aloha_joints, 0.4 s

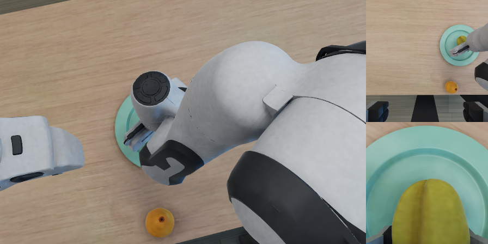R joints 29 46 2 -121 -12 168 57, 453 42 51, 2 -1 -100, 50 -87 2, 51. L joints 0 -38 0 -159 -1 120 45, 326 249 417, -3 -1 -100, 0 -100 1, 78. Camera 221 38 913, 25 -6 -97, -23 -97 0
[-0.008, -0.658, 0.001, -2.773, -0.009, 2.090, 0.789, 0.99, 0.502, 0.809, 0.040, -2.114, -0.204, 2.931, 0.999, 0.66]

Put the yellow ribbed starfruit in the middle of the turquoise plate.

[-0.008, -0.658, 0.001, -2.773, -0.009, 2.090, 0.789, 0.99, 0.471, 0.804, 0.068, -2.101, -0.197, 2.899, 0.970, 0.59]
